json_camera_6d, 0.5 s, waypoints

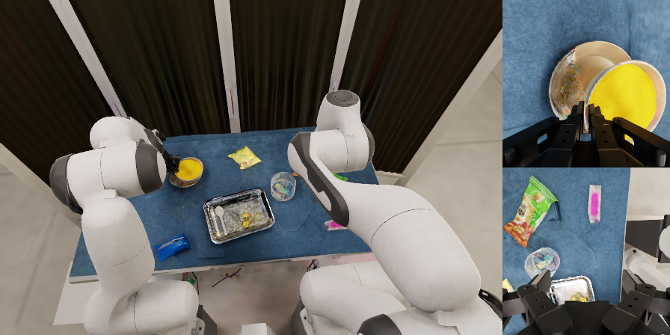R 212 34 927, 4 57 82, 10 82 -57, 85. L -319 16 1263, 33 49 81, 92 -36 -16, 5. Camera 1101, -3 -57 -82
{"right": {"position": [0.212, 0.034, 0.927], "rotation": [0.994, -0.104, 0.022, 0.098, 0.818, -0.567], "gripper": 0.085}, "left": {"position": [-0.319, 0.016, 1.263], "rotation": [-0.212, -0.797, 0.565, 0.919, -0.360, -0.162], "gripper": 0.005}}

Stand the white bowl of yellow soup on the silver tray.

{"right": {"position": [0.212, 0.034, 0.927], "rotation": [0.994, -0.104, 0.022, 0.098, 0.818, -0.567], "gripper": 0.085}, "left": {"position": [-0.302, -0.012, 1.203], "rotation": [-0.212, -0.798, 0.564, 0.919, -0.359, -0.163], "gripper": 0.000}}
